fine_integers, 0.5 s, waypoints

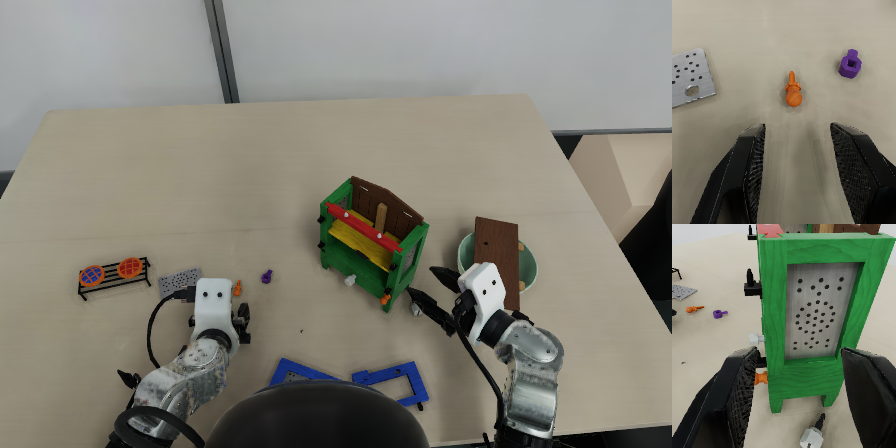R 351 -145 124, 73 65 -19, 66 -75 0, 46. L 368 147 31, 85 -3 -53, -3 -100 2, 37. Camera 19 2 671, 63 -3 -78, -2 -100 2
35092,-14513,12354,-19832,-7516,-16414,4619,36750,14664,3056,27190,-217,15120,3701

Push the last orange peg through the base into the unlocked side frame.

35096,-14521,12362,-19829,-7524,-16432,4756,39898,14740,1087,27183,-290,15290,3558
